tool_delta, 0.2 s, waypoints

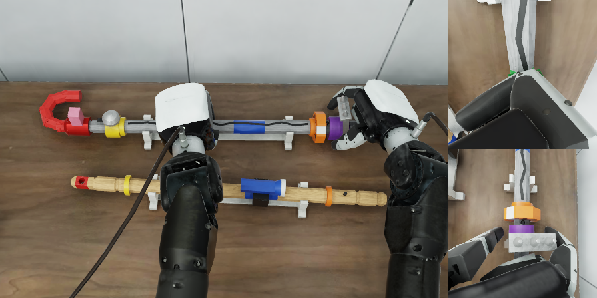R 194 806 462, -47 88 8, -1 -9 100, 61, tips -11 116 183, -8 196 178, -16 123 109, -30 128 112, -51 130 118. L -21 811 460, 33 93 14, 4 -16 99, 21, tips 45 142 167, 43 181 163, 39 129 100, 54 130 101, 76 130 103. Camera 844, 0 89 46, 100 0 0

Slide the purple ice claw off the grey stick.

R501500501509500505507i500499500m500500500 L500499502501499501479t501498501i500498500
